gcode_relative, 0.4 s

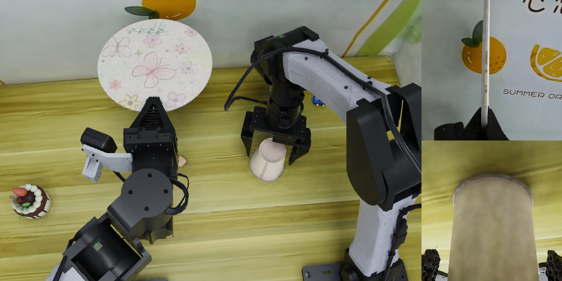R 253 -90 58, -43 14 -89, -31 -95 0, 84. L 268 115 289, 100 -3 -8, 8 -1 100, 3. Camera -10 52 834, 36 -3 -93, -8 -100 0

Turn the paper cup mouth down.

T1 G91 G1 X1.2 Y-1.9 Z37.6 A-1.7 B-5.8 C0.0 S84.5
T2 G91 G1 X0.0 Y0.0 Z0.0 A0.0 B0.0 C0.0 S0.0
